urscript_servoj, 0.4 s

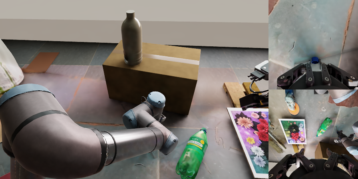R joints 44 -127 111 -95 -71 -41, 370 -358 426, 47 -2 -88, 2 100 -1, 88. L joints 43 -64 105 -124 -86 28, 483 -12 27, -4 13 -99, 97 26 -1, 30. Camera -8 -3 866, 72 6 -69, 3 -100 -5
servoj([0.7631, -2.2134, 1.9371, -1.6538, -1.2397, -0.7178]) # right
rq_move(0) # right
servoj([0.7430, -1.1102, 1.8313, -2.1628, -1.5050, 0.4938]) # left
rq_move(167) # left

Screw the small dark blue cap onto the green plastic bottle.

servoj([0.6683, -0.9225, 1.5176, -1.6379, -1.3537, 0.3695]) # left
rq_move(255) # left
